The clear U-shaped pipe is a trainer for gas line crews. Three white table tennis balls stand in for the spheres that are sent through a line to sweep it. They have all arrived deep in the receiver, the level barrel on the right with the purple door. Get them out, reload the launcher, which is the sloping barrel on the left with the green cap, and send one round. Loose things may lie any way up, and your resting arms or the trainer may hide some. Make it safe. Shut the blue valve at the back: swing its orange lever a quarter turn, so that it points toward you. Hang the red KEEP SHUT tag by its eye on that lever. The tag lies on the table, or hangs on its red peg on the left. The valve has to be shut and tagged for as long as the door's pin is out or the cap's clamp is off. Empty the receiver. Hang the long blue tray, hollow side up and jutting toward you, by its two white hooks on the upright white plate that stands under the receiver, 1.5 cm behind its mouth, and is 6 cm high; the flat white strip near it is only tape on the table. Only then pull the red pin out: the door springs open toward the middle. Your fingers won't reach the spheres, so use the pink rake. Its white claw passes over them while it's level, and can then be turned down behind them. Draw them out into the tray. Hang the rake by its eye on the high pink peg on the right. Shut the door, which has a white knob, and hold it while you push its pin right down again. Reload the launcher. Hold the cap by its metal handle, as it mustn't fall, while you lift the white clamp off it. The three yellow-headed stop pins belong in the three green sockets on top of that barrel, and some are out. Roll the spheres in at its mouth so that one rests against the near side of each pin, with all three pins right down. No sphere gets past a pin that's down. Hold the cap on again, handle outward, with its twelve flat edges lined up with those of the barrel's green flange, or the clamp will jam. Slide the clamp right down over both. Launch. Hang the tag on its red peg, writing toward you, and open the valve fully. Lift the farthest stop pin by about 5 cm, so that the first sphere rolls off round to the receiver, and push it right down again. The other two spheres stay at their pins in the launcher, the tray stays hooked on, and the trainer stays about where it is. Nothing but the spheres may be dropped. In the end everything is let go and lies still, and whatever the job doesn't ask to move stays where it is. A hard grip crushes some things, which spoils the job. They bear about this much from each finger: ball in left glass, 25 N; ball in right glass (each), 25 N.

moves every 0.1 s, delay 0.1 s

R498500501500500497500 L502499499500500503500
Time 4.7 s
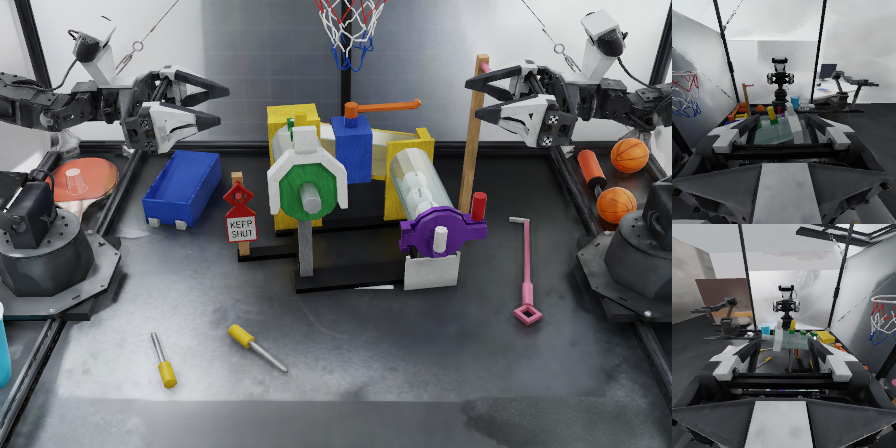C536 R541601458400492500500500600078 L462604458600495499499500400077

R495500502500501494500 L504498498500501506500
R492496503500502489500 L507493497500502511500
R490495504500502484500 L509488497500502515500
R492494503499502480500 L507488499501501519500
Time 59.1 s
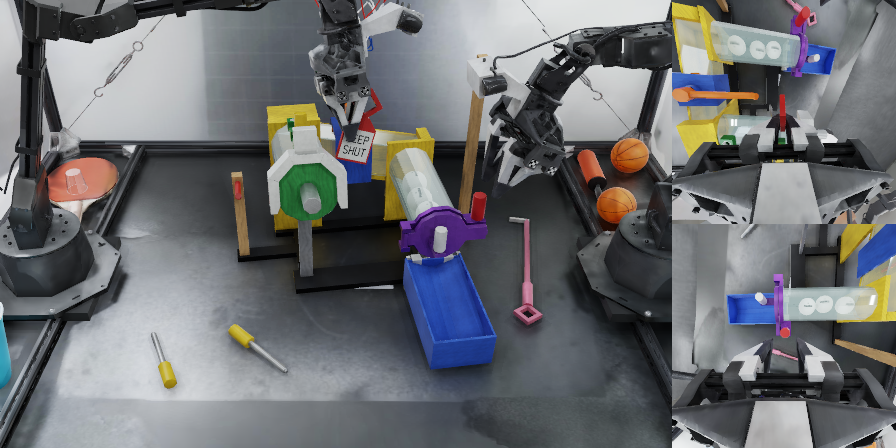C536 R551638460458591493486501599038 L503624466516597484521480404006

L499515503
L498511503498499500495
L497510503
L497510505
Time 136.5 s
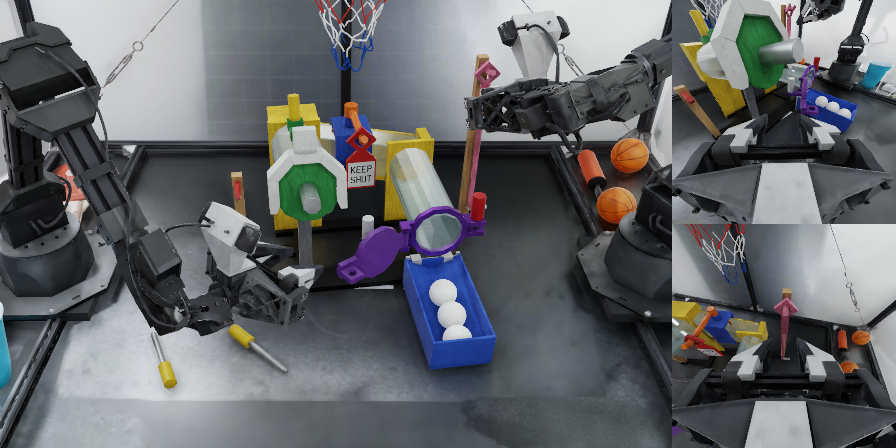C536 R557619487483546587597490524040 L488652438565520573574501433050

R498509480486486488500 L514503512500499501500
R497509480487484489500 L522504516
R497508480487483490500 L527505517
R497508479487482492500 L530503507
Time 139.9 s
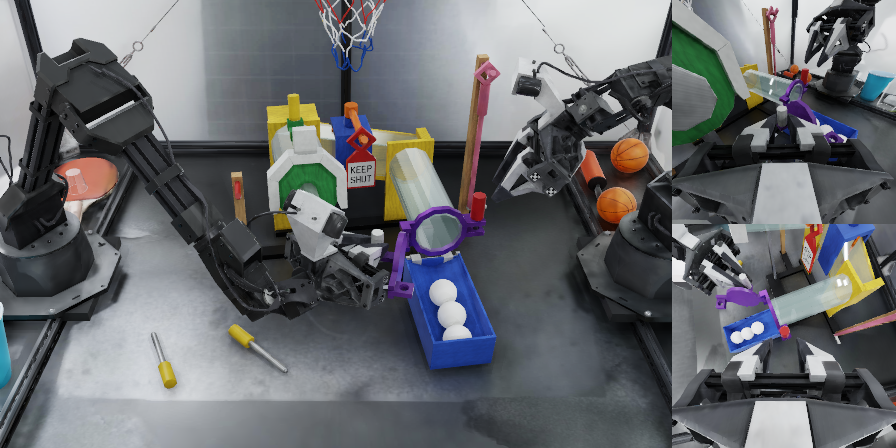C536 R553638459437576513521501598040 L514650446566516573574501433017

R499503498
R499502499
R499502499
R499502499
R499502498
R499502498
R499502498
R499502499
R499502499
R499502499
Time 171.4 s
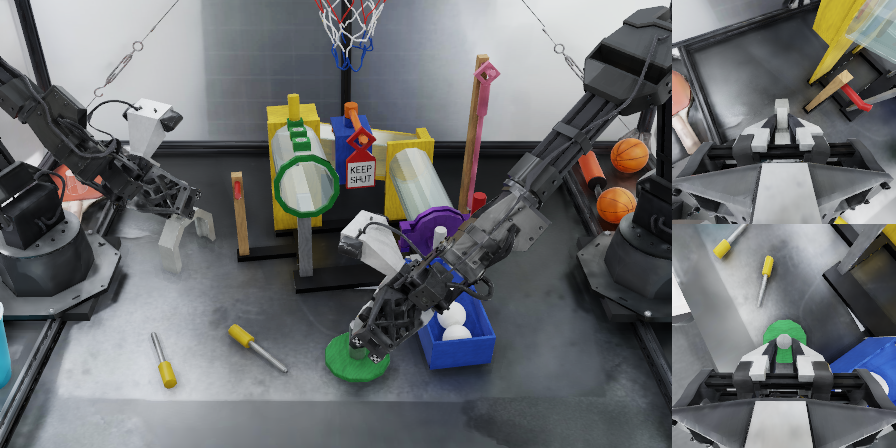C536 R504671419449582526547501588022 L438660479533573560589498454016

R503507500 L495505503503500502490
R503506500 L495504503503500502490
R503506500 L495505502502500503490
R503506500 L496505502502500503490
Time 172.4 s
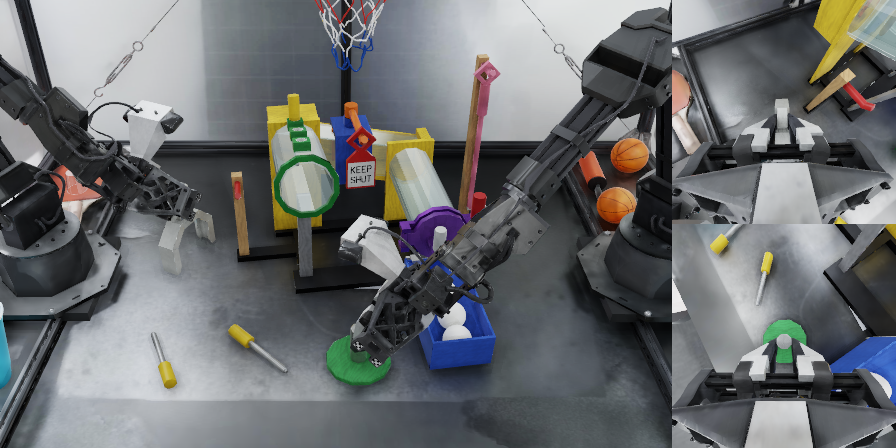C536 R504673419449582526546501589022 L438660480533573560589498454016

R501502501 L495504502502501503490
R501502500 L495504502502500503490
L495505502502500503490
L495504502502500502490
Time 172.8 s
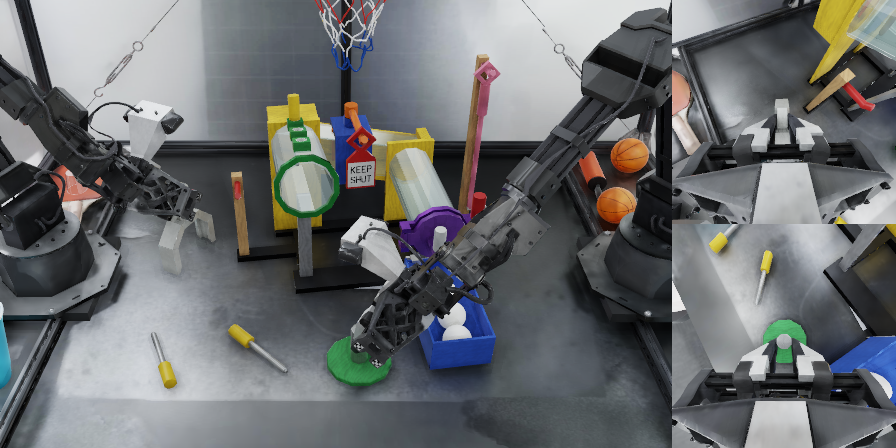C536 R504673419450583526546501589022 L438660480533573560589498454016

L495504502502500502490
L496504502502500502490
R500500500500499500523 L496507502502500503490
R500500500500499500523 L495511503502500503490
R504490499500500500519 L495509503503500502529
R508480497 L495507503503500502529
R515468498499505500500 L493496499503500503523
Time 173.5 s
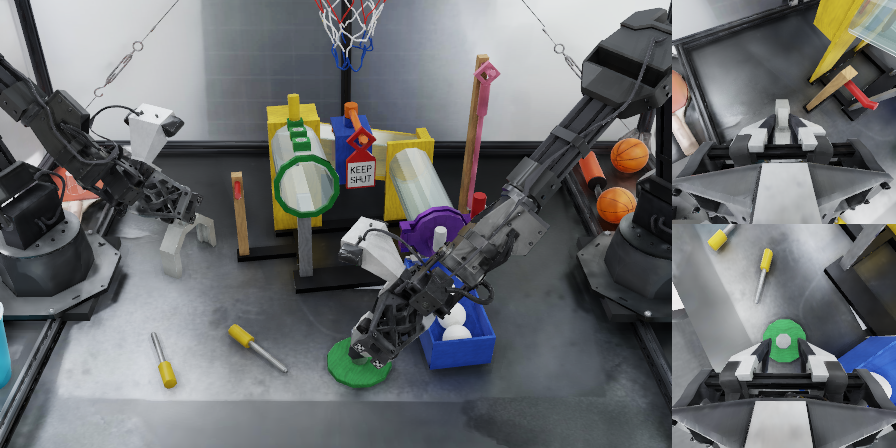C536 R505672420451583526546499589044 L438662480533573560589498454039

R522461497497510501500 L491487495502500503505
R524468500496514500500 L492477486502498502500
R524478504495517499500 L494471479501496501500
R517488505496514499500 L495477482501497502500
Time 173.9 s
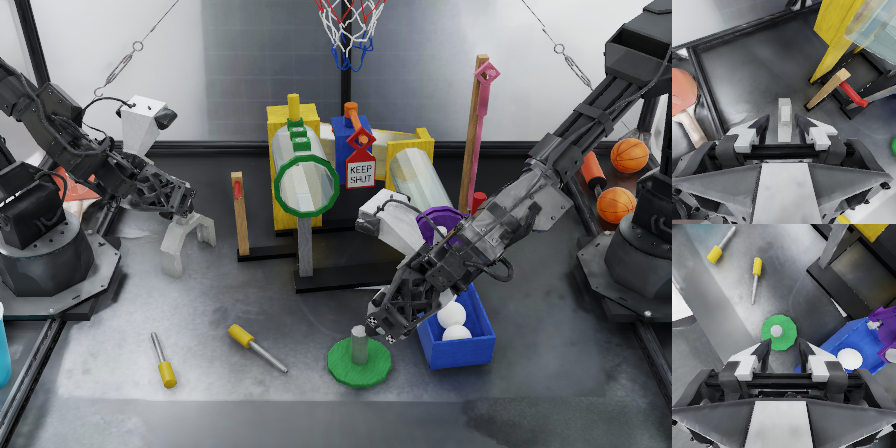C536 R511663420455584530557501582044 L436656477531573561589499455043

R515489505496513500500 L498485477500493502500
R517490505496514499500 L501489470500487502500
R516489504497514500500 L502491467500487502500
R517490505497514499500 L503496464500486502500
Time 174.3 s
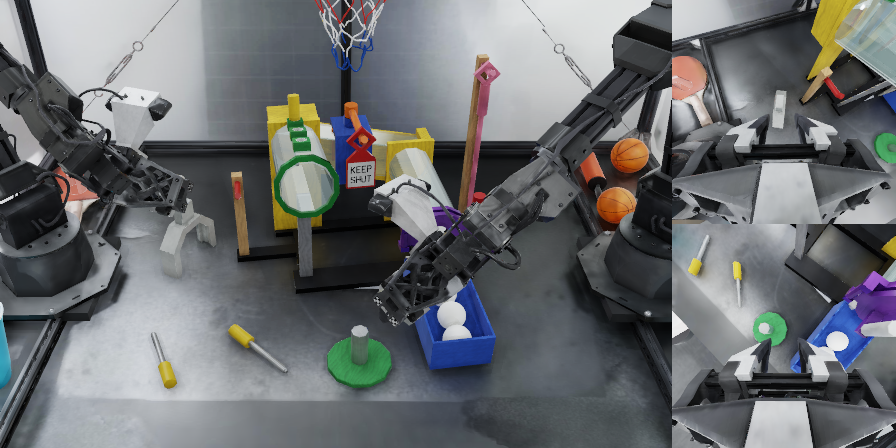C536 R517661423462586534571503570044 L436650468524575562594499465043

R519490506496515499500 L503499462500484501500
R517490506497514499500 L502501466501486502500
R517490506497514499500 L501506466501487502500
R517491507497515499500 L502511464500486501500
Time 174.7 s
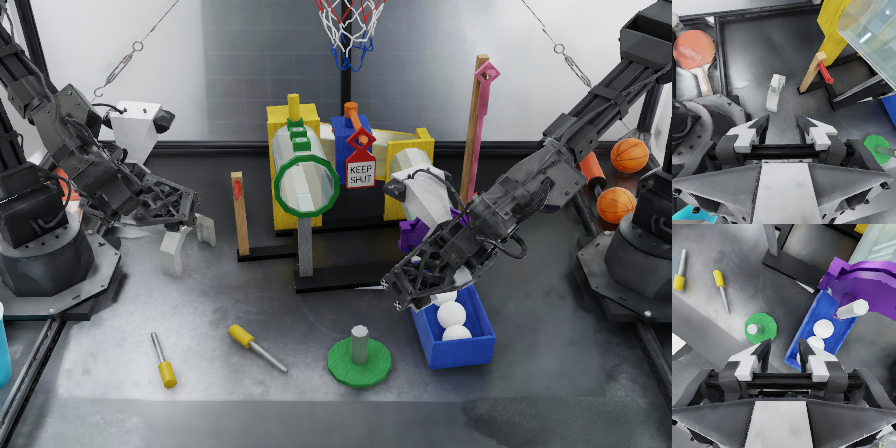C536 R523659426470588537582504557044 L437650456512576564598499482043

R516490507497515499500 L502513465500486501500
R517491508498515499500 L501515465500486501500
R517490509498516499500 L501516464500486502500
R517491510498515498500 L500516464500486502500
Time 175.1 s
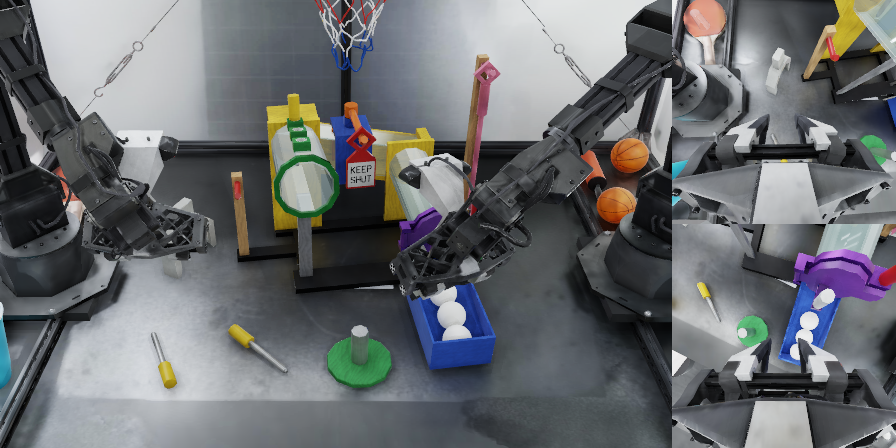C536 R529656428480590539592503539044 L439655441499578563600499502043

R517492511498515498500 L500517464500486501500
R518493511498516498500 L500518463500485501500
R518494510498515498500 L500517465500486501500
R513503511499512498500 L500516465499486501500
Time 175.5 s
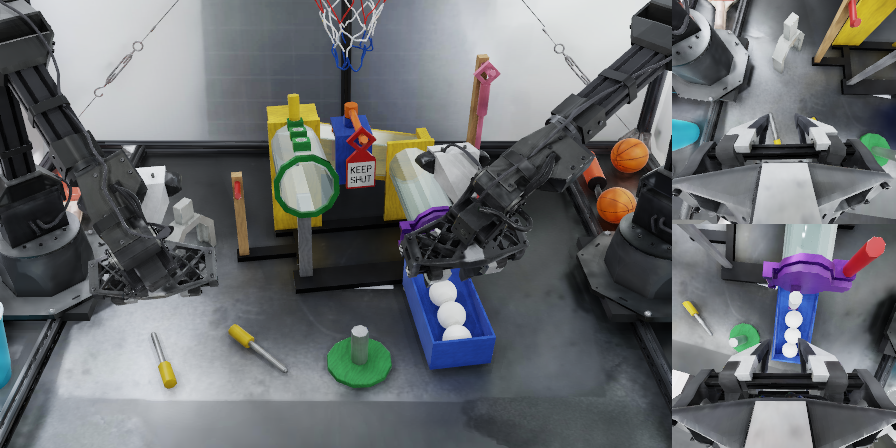C536 R535655431490591540598501522044 L440661429488579560598500520043

R508510512499508499500 L499515467500487501500
R505514511500505499500 L498513471500489501500
R504513509500504500500 L497511476500491501500
R503509506 L496506485501494501500
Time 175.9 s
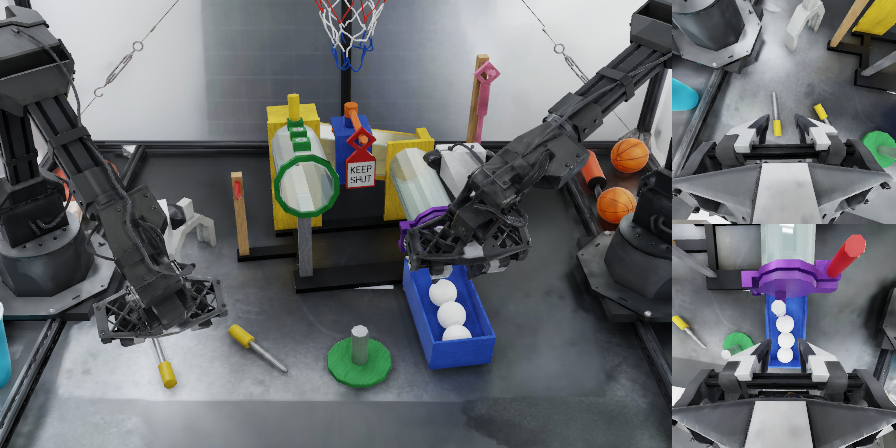C536 R537658435493592540599501515044 L441666418480581555594501534043

R502505503 L496507491501496501500
R501503502 L496509494501497501500
R501502501 L496510495
R501502501 L496509496
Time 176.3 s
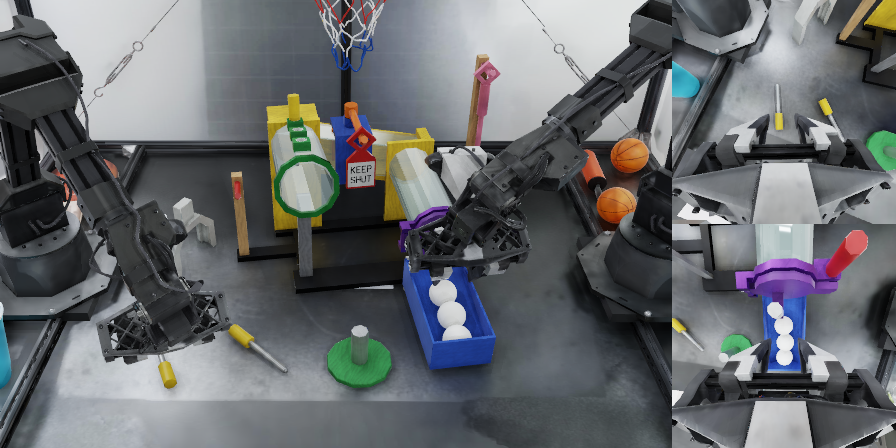C536 R537659435493592539599501515044 L441669416477581554593501537043

R501502501 L496508496501498500500
R501502502 L496507496
R501502502 L496507495
R501502501 L496507496501498501500
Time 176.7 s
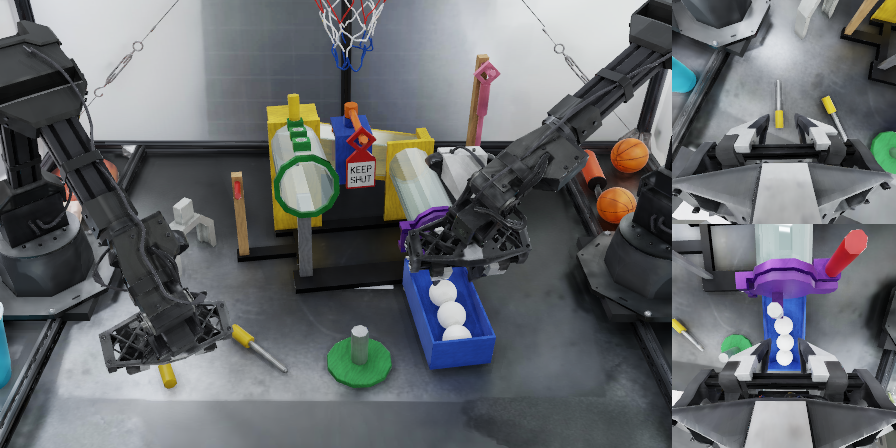C536 R537659435493592539599501514044 L441672415476581554592501539043

L496504497
L496501498
L496500499
R500501502 L496499500
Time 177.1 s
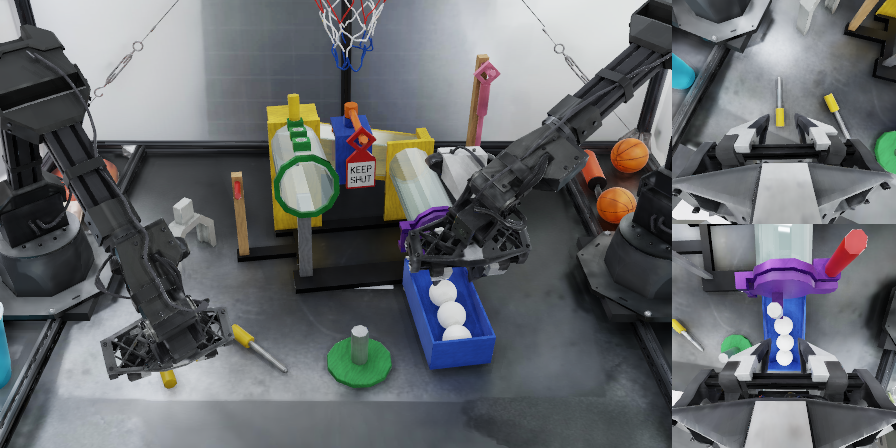C536 R537659435494592540599501514044 L441673414475581553592502540043

L496499500
L496499500
L496499500
L496499500
L496499500
L497500500
hold
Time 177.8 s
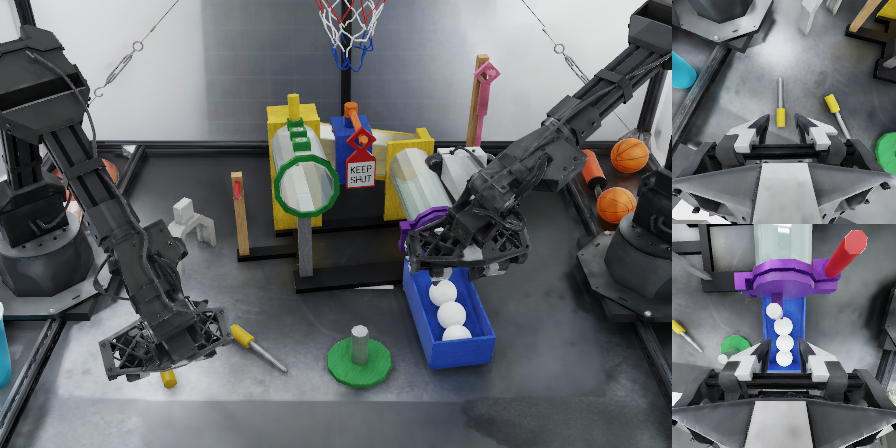C536 R537659436494591540599501514044 L441673414475581554592502540043

hold
hold
R499508504
R497515507
R497519509
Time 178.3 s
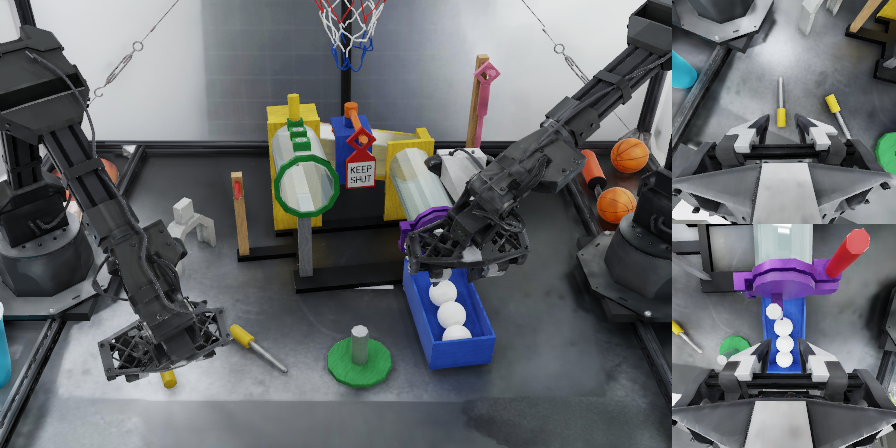C536 R537661436494591540599500514044 L440673414475580554592502540043

R497517508
R498515507
R499512505
R499509504
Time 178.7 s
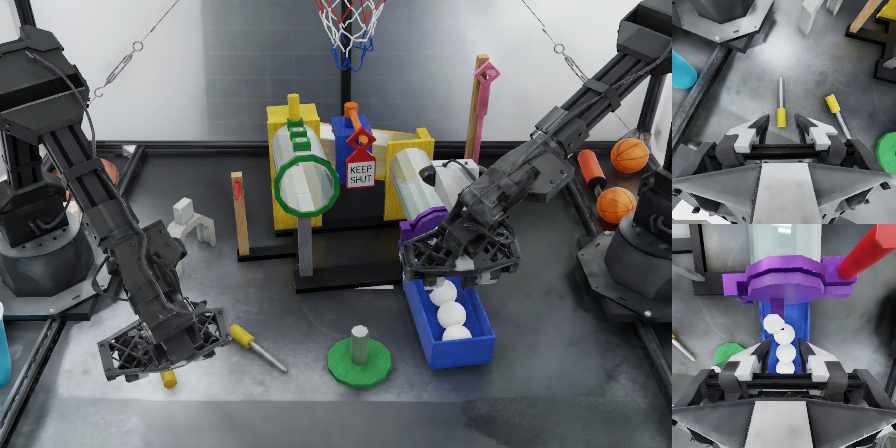C536 R536666439494591540599500514044 L440673414475580554592502540043

R499508503
R499508503
R500508504
R500507503
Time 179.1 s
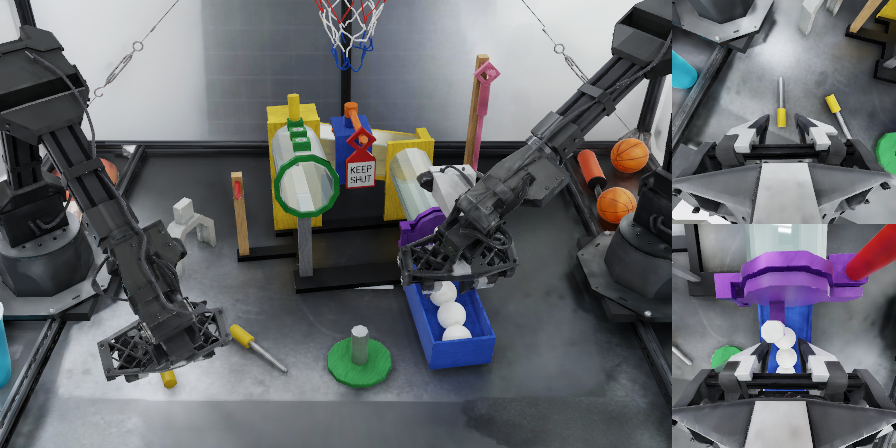C536 R536669441494591540599500514044 L440673414475580554592502540043

R500505501
R500503500
R500502500500500500494
R500501500500500500494
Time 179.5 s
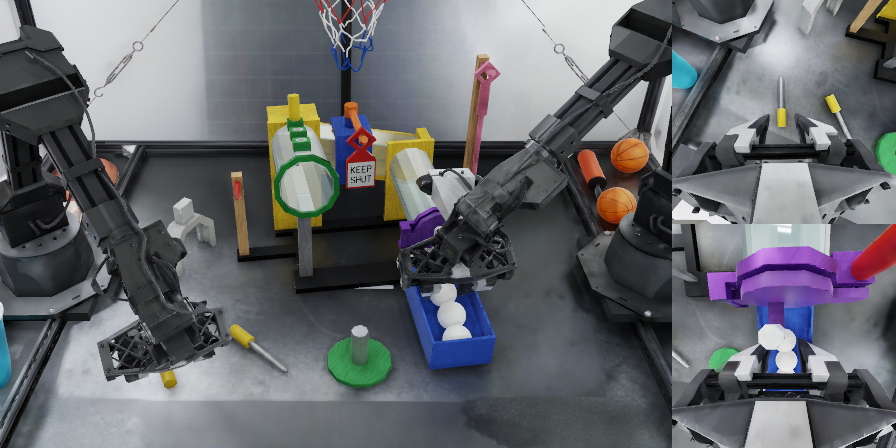C536 R536671441494591540599500514042 L440673414475580554592502540043

R500501499500500500488
R500500499499500500488
R500500499499500500488
R500500499499500500494
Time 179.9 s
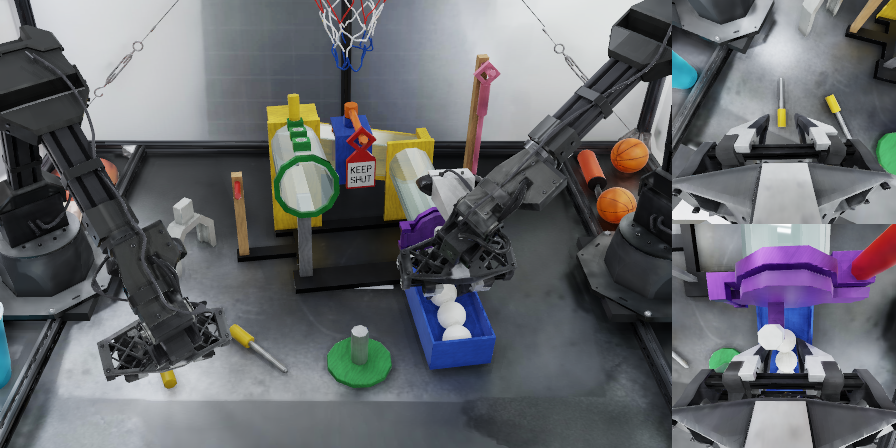C536 R536671441494591540599500514038 L440673414475580554592502540043

R500500499499500500494
R500500499500500500494
R500500499499500500504
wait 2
R501492495
R501483491
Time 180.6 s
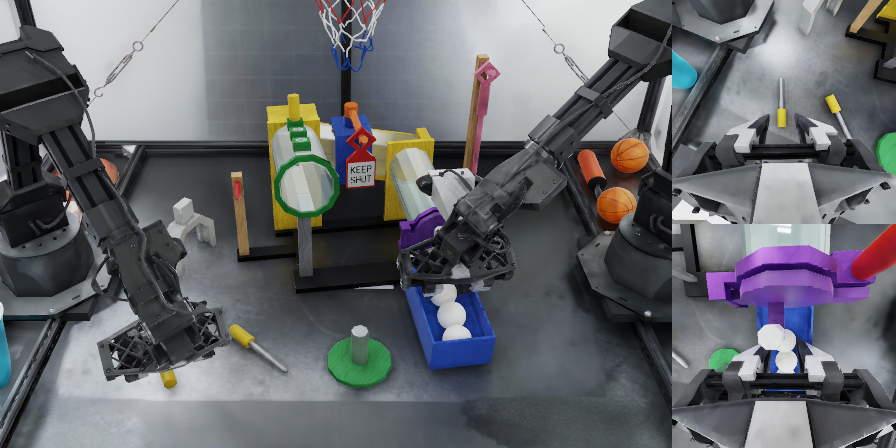C536 R536671441495591540599500513038 L440673414475580554592502540043

R500471486500499501500
R497461479501497502500
R496462479501497502500
R486466478504494503500
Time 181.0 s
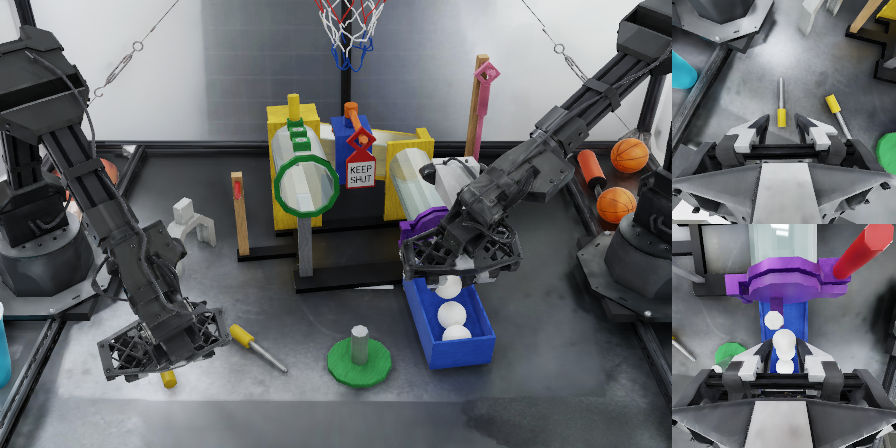C536 R536663437496591542599499513038 L440673414475580554592502540043

R477468479507492504500
R473472479509491504500
R470473484510492504500 L499507501
R467473490511493504500 L498516501501500500500
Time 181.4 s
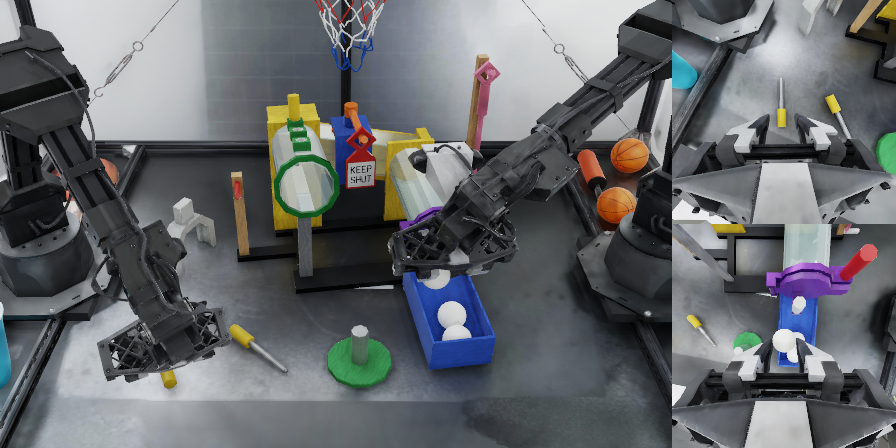C536 R529653431489587548598501520038 L440674414475580554592502540043

R466473494512493504500 L496520502
R465472497511494504500 L497519502
R464472499510496504500 L498516501
R464473500510497504500 L499515501
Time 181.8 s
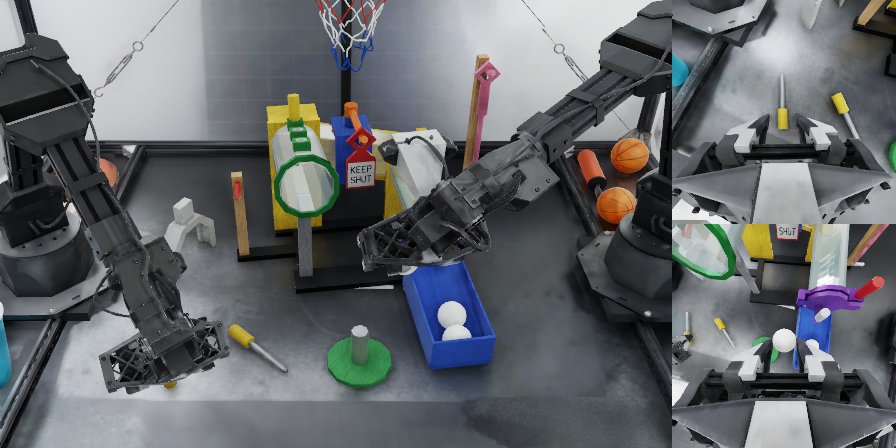C536 R516644430483578560596500527038 L439680415475580554592502540043

R463473504509498504500 L499509501
R462472506508499503500 L499505500
R462472507508500504500
R463474508507501504500 L500501499500501500477
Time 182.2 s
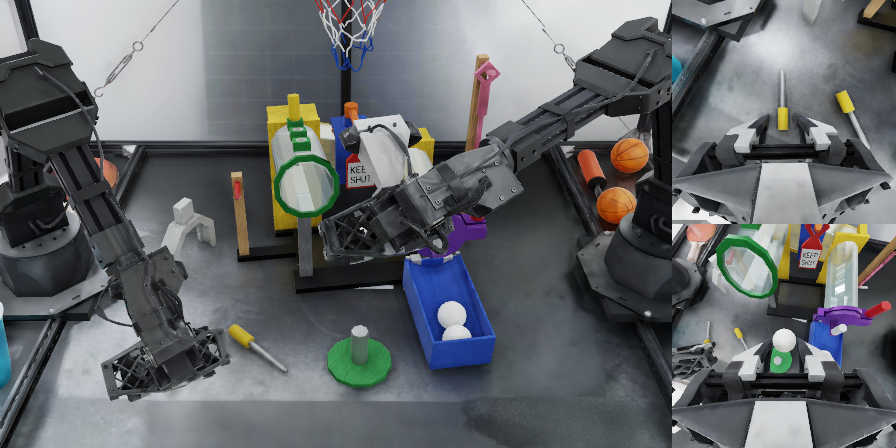C536 R504637431480571567596499529038 L439682415475580555592502540043

R466476507506501503500 L501500498500500500477
R471478506504501503500 L502499497500500500487
R477480506503501503500 L503499496
R484484503502500503500 L503499496
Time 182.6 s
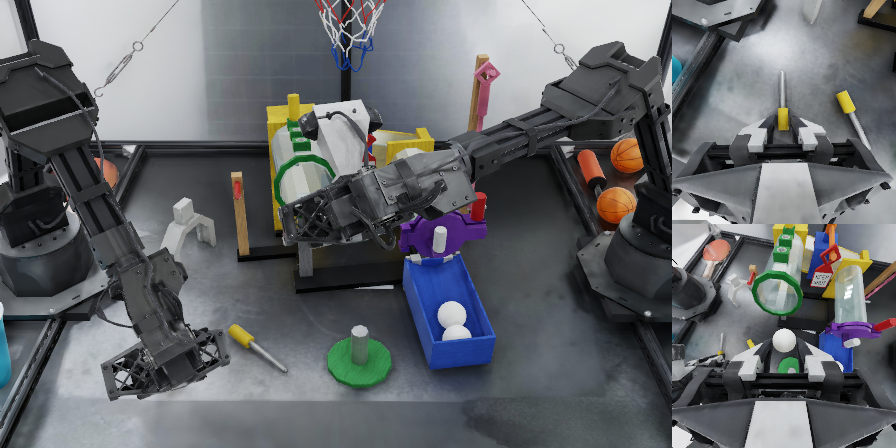C536 R494632433480567572596498528038 L439683415474580555592502540021

R489487507502500503500 L503499496499501499479
R492490509 L502499496499501499479
R493490510 L502498496499500499485
R493490510 L502498497499500499485
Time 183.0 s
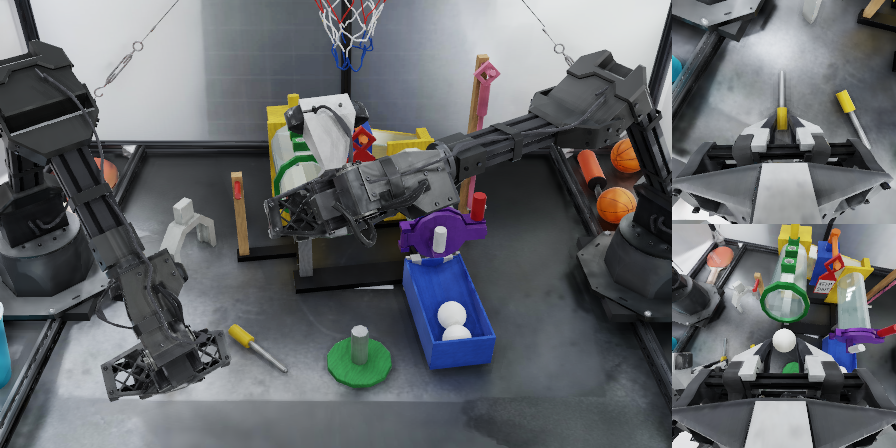C536 R491632435480565573596498528038 L439683414475579555592502540016

R494491509 L503498497499500499485
R494491508 L502499497
R495491507 L503498497
R496491506 L503498497
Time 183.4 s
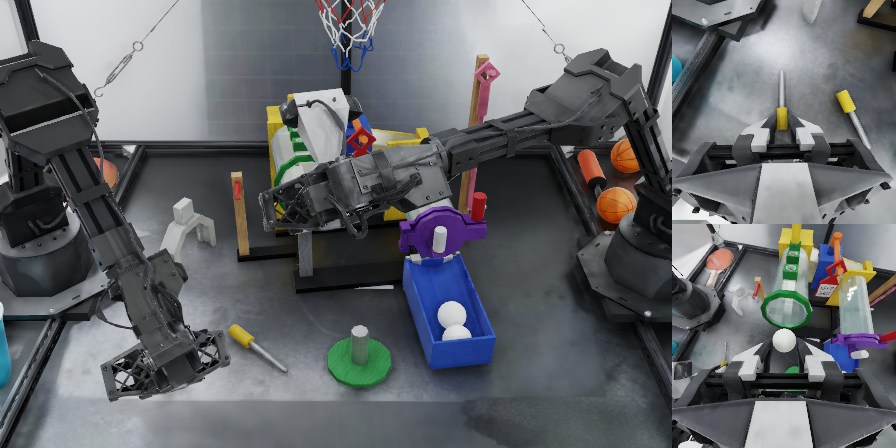C536 R489632439480565573596499527038 L439683414475579555592502540016

R497490504 L503498497
R498490502 L503498497
R498490501 L503498497
R498490501 L502499498
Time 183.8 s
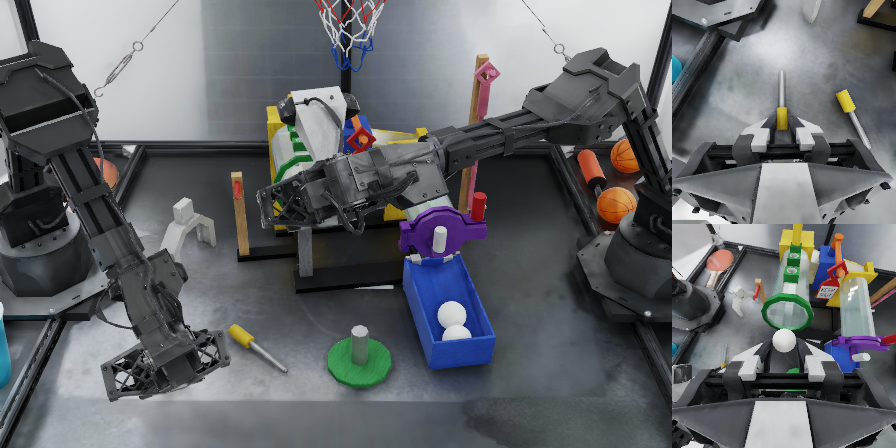C536 R489632440480565573596499527038 L439683414475580555592502540016

R499491501 L502499498
R499491501
R499490501
R499490501
R499490501
R499490501
R499490501
R499490501
R499492501
R500492500
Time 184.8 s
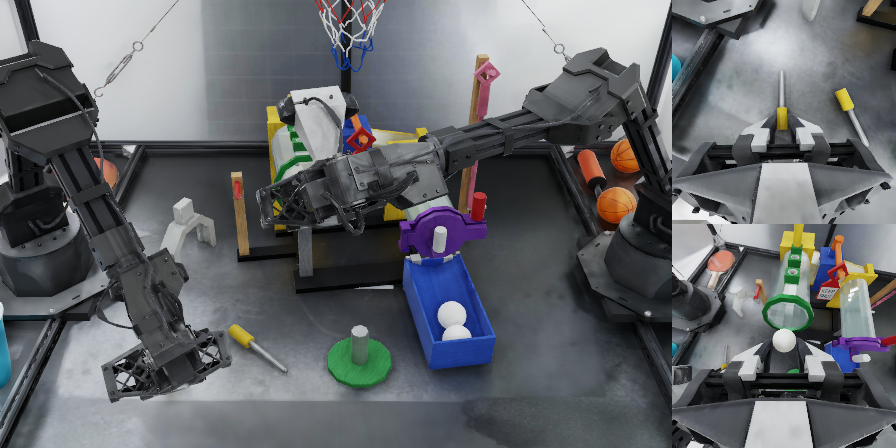C536 R489631440480565573596499528038 L440682414475580555592501540016

R500493500
R500493500
R500493500
R500493500
R500493500
R500493500
R500495499
R500496499
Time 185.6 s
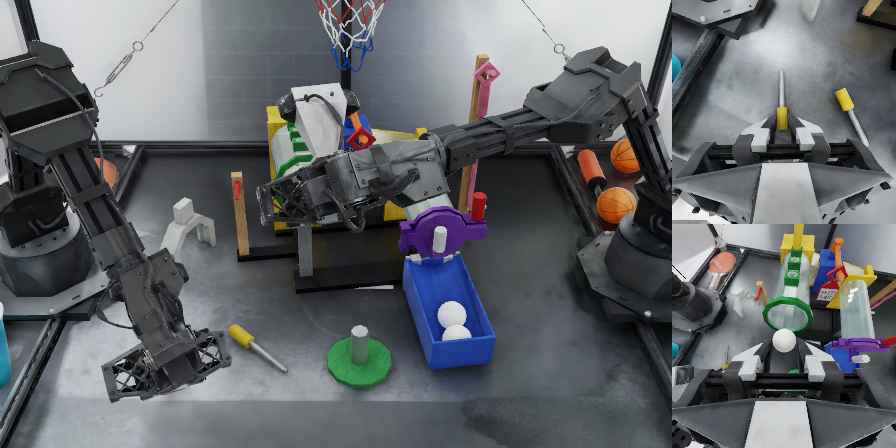C536 R489630440479565573596499528038 L440682414475580555592501540016

hold
hold
hold
hold
hold
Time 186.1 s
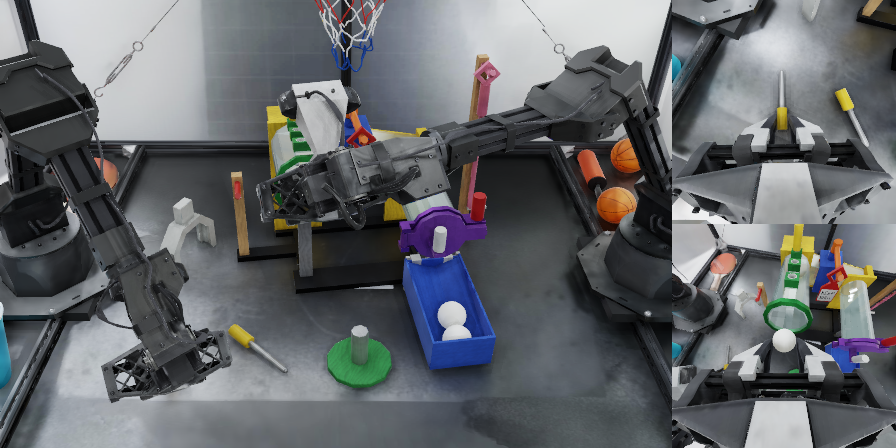C536 R489630440479565573596500528038 L440682414475580555592501540016

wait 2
R499502508 L500489500
R497502517501501501500 L500478500
R497503521 L503468506497497497490
R498505522 L507464511493495493490
R499505516 L507470514494495493490
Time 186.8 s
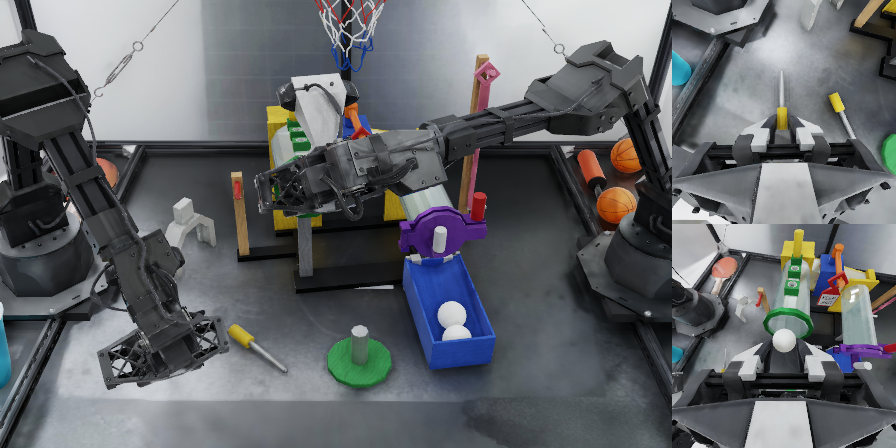C536 R488629444478564573596501528038 L440675414477582552591500541016

R499506513 L509474522493492492490
R500506512 L511476527491490490490
R500506510 L509482524492491492490
R501505506 L510481525493491491490
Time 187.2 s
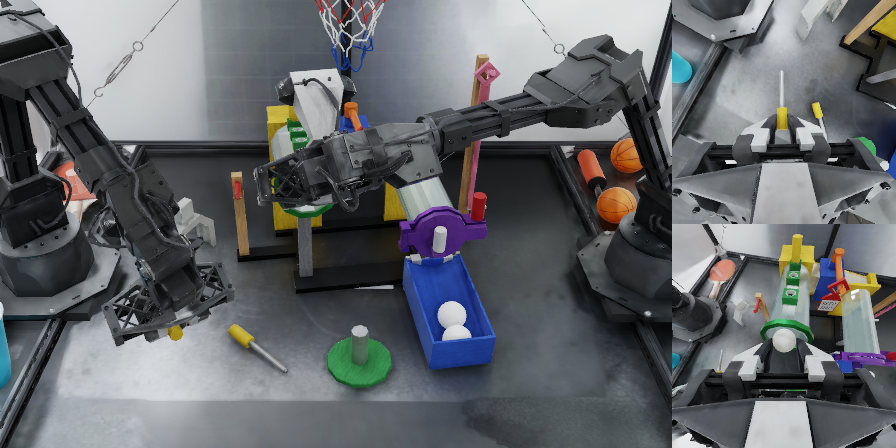C536 R487630449478564573596502527038 L444664420482589541587495549016

R501504504 L511478525492491490490
R501504501 L510481522493492491490
R501504500 L511480523492492491490
R502504500 L511478524492491491490
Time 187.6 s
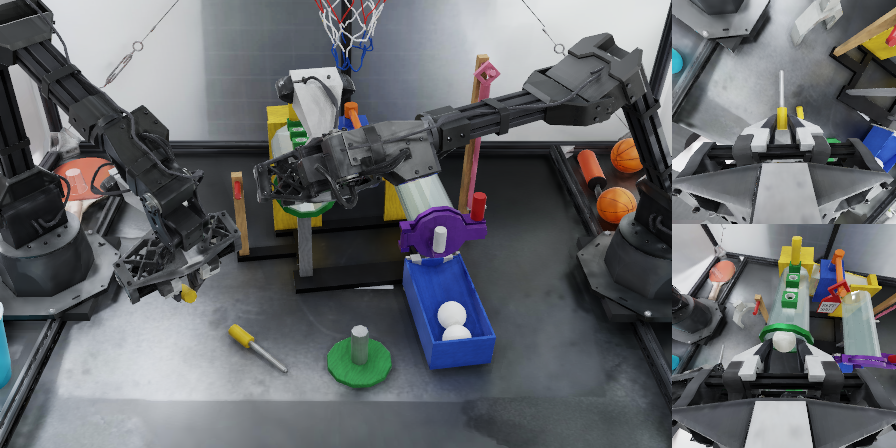C536 R487630450478564573596502527038 L448656427490595530581490558016

R501504501 L510479523492492492490
R501504501500500499514 L510479523492492492490
R501504501500500499508 L511477523492492491490
R502504501 L511479521492492492490
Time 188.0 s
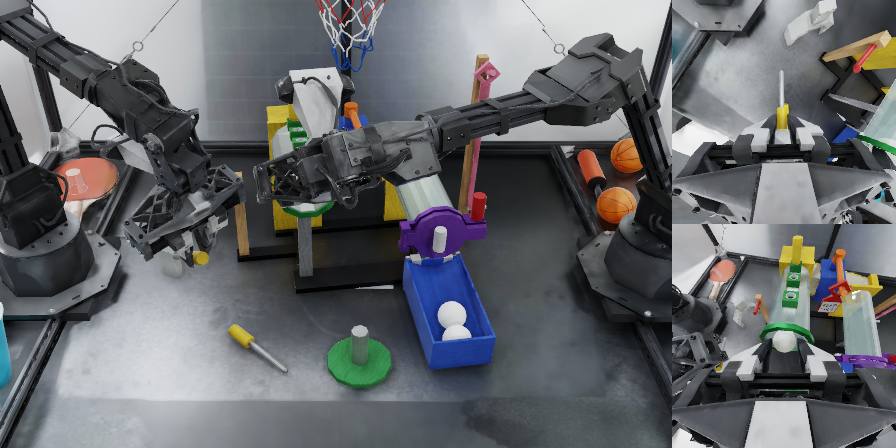C536 R486630450478564573596502528044 L452647434500598519573487567016

R502504503 L512478522492492492490
R502504503 L513476522491491491490
R502504503 L514476520492492491490
R503502495 L516474520492492490490
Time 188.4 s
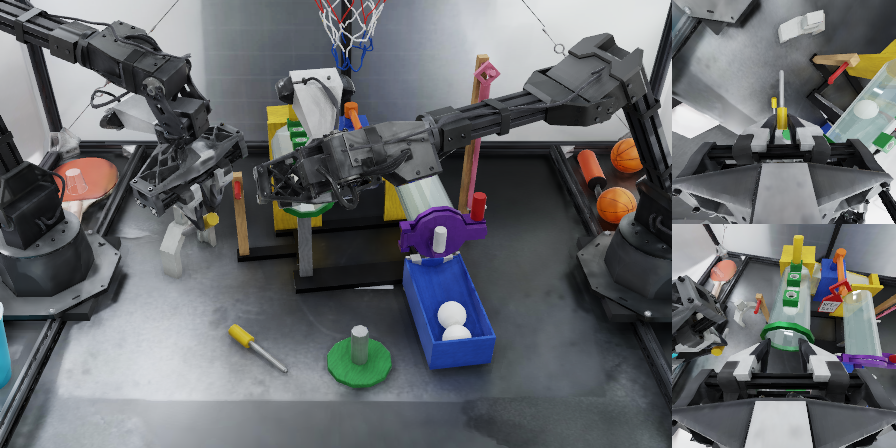C536 R486630449477564573596502528046 L455638441509599509564487576016

R504500488 L518472520491492489490
R504500484 L518474520491492490490
R512503477498499498500 L518473521491491490490
R520508471495498497500 L519471522490491489490
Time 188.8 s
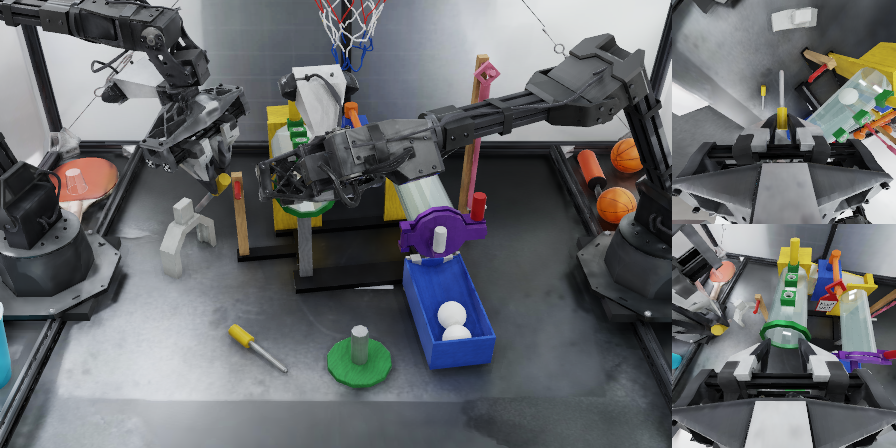C536 R488629447479565573596502527046 L459628448520598500555488583016

R522508471494498497500 L518473520491492489490
R528510476491498498500 L518475520492492490490
R534516482489498497500 L518476519492492490490
R538519484487498496500 L519475521491492490490
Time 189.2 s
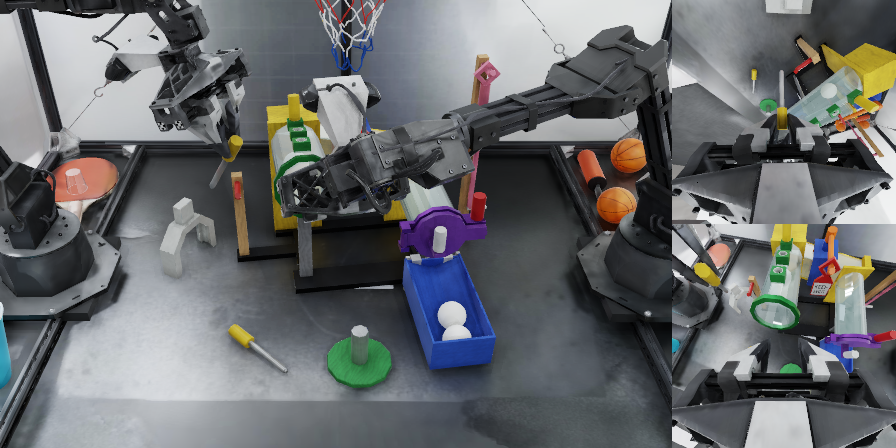C536 R497631439479572566596502528046 L464618455534594492544492590016

R526515488491499497500 L515483515494494493490
R526518487491500496500 L515483516494494493490
R531523485489501496500 L517481517493494491490
R537526483487501495500 L519477522492492489490
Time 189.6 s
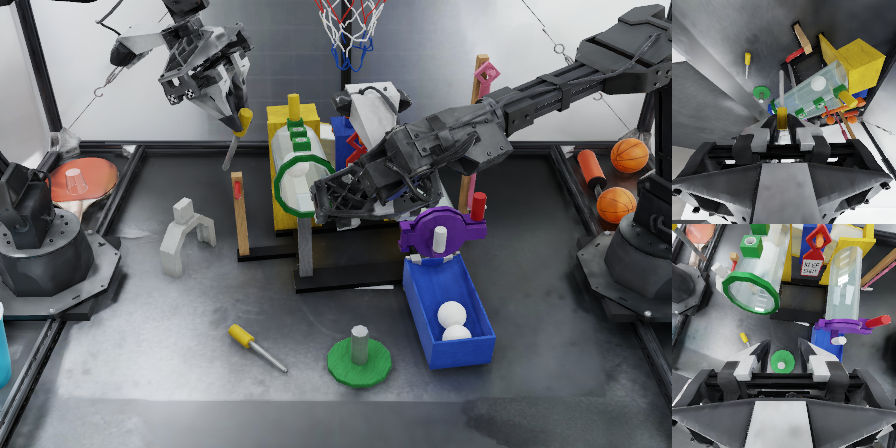C536 R507636436481581556596504528046 L468611460543590487537496593016

R525519486491500496500 L515485517494494493490
R525521486491501496500 L515485516494494493490
R529526485490503495500 L517482518493493491490
R535529482488503494500 L519480524492491490490
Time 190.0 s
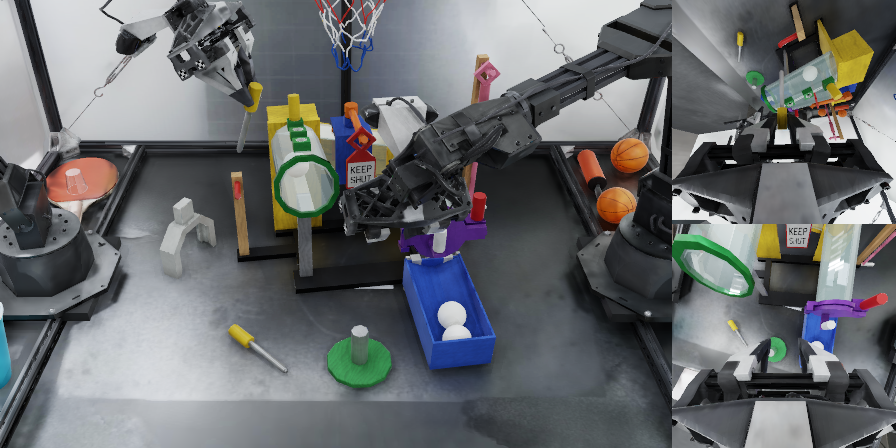C536 R515640433484587546597505526046 L471606465551585484530500595016

R525522487492502495500 L515487518494494493490
R526523487492503495500 L515489518494494493490
R531527486491504495500 L518487520492493491490
R535530485490505494500 L520485524491492490490
